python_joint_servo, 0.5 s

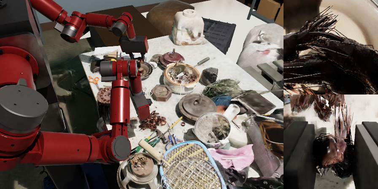R joints 144 -93 35 88 41 -110 -110, 391 -200 122, 13 9 -99, -9 -99 -11, 18. L joints -134 -103 139 -55 -13 88 -98, 564 229 96, 24 7 -97, 76 -64 14, 58. Camera 131 -800 849, 30 67 -68, 91 -41 0
right.servo_j([2.511, -1.620, 0.613, 1.530, 0.721, -1.915, -1.913])
right.gripper.move(0.018)
left.servo_j([-2.346, -1.789, 2.431, -0.968, -0.222, 1.531, -1.709])
left.gripper.move(0.058)

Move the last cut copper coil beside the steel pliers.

right.servo_j([2.586, -1.753, 0.449, 1.364, 0.677, -1.701, -2.096])
right.gripper.move(0.013)
left.servo_j([-2.307, -1.831, 2.339, -0.828, -0.152, 1.405, -2.042])
left.gripper.move(0.052)
